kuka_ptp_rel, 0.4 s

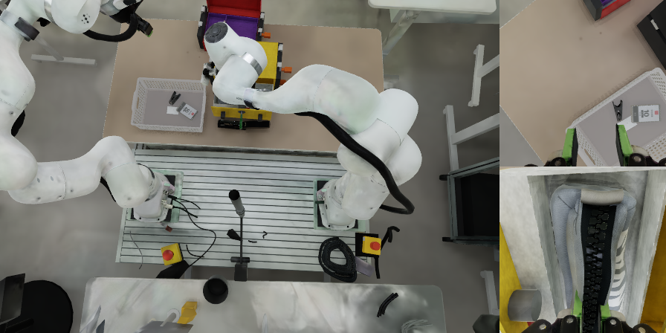R joints 69 6 -14 -109 -5 105 -27, 330 19 164, -1 -17 -99, 100 -8 0, 12. L joints -59 -41 39 -123 24 105 6, 458 350 334, 21 -14 -97, -52 -85 1, 36. Camera -173 -29 1164, 22 1 -98, 4 -100 0

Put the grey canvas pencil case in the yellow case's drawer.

R: PTP_REL {A1 -0.01, A2 -0.36, A3 0.06, A4 0.43, A5 -0.06, A6 -0.70, A7 0.00}
R: GRIP(31.6)
L: GRIP(36.1)
